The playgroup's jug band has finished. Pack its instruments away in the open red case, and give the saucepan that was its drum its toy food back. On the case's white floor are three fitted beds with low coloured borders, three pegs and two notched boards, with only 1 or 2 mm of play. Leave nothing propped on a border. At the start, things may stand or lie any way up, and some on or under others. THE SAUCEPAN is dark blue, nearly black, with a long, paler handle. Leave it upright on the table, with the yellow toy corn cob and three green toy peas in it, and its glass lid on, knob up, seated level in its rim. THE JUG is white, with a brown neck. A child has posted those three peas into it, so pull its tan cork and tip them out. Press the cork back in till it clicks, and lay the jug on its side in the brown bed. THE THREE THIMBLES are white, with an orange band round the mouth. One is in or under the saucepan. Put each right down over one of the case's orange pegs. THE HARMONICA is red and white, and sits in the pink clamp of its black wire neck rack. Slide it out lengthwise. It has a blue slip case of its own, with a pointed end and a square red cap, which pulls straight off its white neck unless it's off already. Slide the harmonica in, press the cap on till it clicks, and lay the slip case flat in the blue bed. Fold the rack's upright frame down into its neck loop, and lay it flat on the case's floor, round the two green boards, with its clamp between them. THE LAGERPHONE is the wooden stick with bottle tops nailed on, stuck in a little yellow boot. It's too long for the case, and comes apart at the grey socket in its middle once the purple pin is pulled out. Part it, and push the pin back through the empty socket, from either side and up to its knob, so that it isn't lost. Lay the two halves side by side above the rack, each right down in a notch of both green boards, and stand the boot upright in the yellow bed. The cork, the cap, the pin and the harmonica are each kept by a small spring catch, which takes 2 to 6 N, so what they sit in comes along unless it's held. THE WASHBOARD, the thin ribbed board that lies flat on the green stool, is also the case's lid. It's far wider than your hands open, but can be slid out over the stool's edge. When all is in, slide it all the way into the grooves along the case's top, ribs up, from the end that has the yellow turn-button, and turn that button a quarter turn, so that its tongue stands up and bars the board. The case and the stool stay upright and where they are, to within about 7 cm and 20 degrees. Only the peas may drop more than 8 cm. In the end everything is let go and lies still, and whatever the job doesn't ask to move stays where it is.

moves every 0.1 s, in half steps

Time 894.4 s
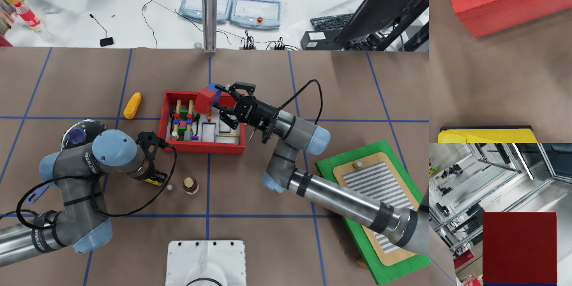C569 R501621337409492541530419550050 L449681288500600499594500466063

L502516502
L502514502
L502514502
L502512502
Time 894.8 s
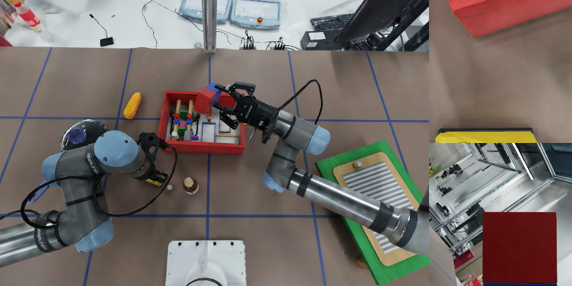C569 R501621337409492541530419550050 L449683288500600499594500466063

L502512500
L502510500
L500510500
L500510500
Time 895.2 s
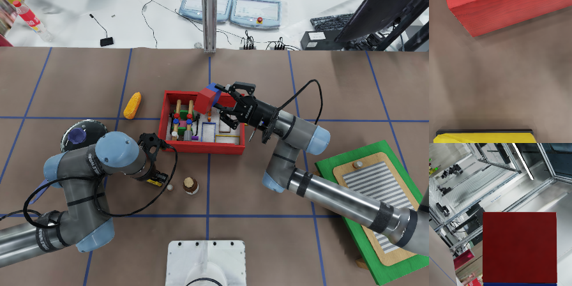C569 R501621337409492541530419550050 L449684288500600499594500466063

L500510500
L500510500
L500512500
L500512500
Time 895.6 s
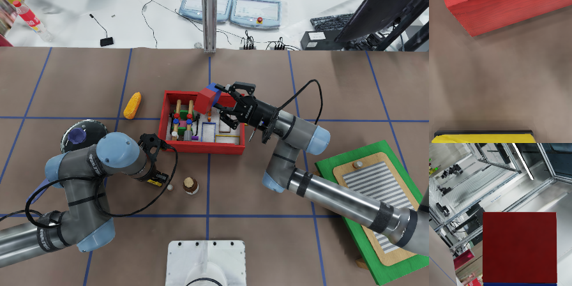C569 R501621337409492541530419550050 L449685288500600499594500466063

L500512500
L500510502
L500506502
L500504502
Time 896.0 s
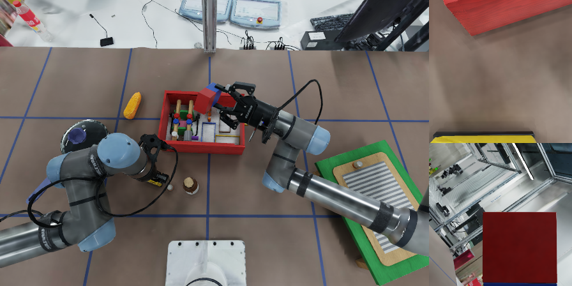C569 R501621337409492541530419550050 L449686288500600499594500466063

L500504500
hold
L500502500502500498460
L500500500502500498460
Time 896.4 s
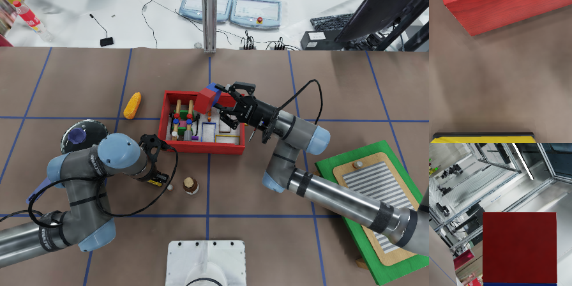C569 R501621337409492541530419550050 L449686288500600499594500466063

L500500500502500500460
hold
L500498500500500500460
L500498500500500500460
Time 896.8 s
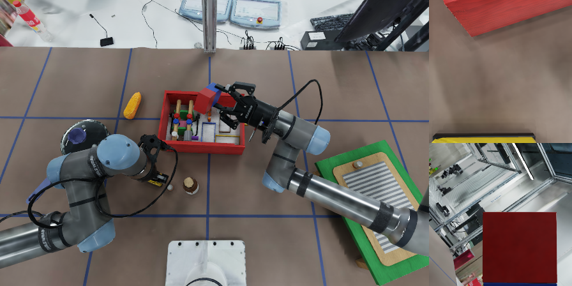C569 R501621337409492541530419550050 L449686288500600500594500466043

L500498500500500500460
L500498500500500500460
L500486500
L500476500
L500464500
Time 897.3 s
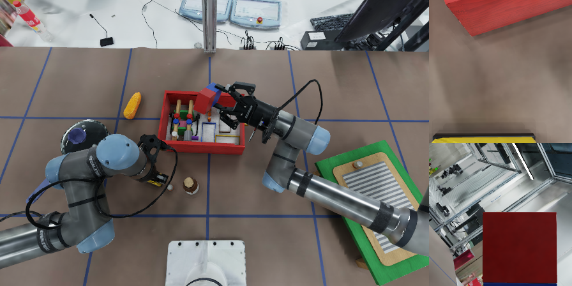C569 R501621337409492541530419550050 L449685288500600500594500466043

L500458502
L499452504
L501462504
L501474504
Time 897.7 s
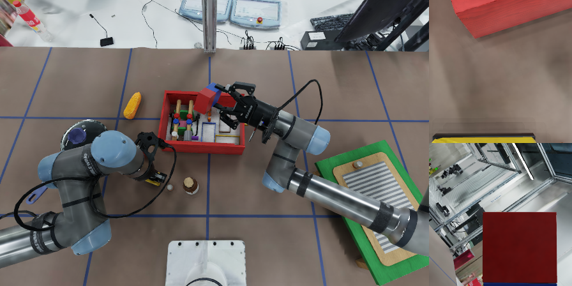C569 R501621337409492541530419550050 L449681288500600500594500466043

L501484504
L500492502
L500494502
L500496502
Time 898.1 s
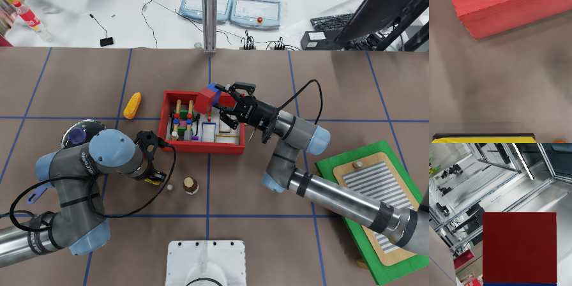C569 R501621337409492541530419550050 L449679288500600500594500466043

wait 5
R498502500
R491506504501500494490
R481514509504502487490
R469524518506502479490
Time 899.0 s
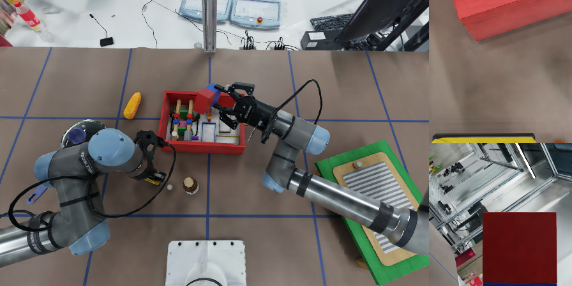C569 R500622337409494541528418550050 L449679288500600500594500466043

R458532524509504472490
R447542532512504463490
R440554539514504455490
R435564544517502446490
